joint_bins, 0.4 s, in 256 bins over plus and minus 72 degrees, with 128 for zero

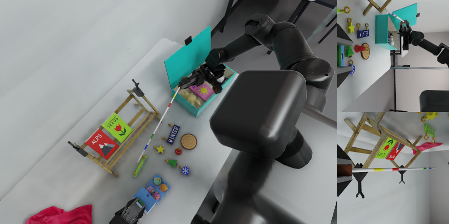R joints 112 -120 -52 -70 41 -26 -71, 391 -277 198, 43 90 0, 0 0 100, 18. L joints 7 53 -33 -65 51 -50 -90, 223 277 161, -9 -99 -11, -100 9 0, 32. Camera 135 202 989, 26 -35 -90, -81 -58 0

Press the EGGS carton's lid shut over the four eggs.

128 128 128 128 128 128 128 0 134 139 130 112 128 132 138 109
